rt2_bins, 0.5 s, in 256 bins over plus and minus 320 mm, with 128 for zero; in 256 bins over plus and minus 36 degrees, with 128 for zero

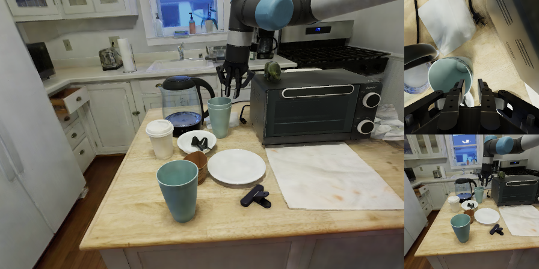R 798 -53 181, 12 6 -99, -92 -38 -13, 22. Camera 302 466 409, 70 -53 -48, -63 -77 -6

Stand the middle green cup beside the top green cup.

0 129 128 120 128 128 128 190
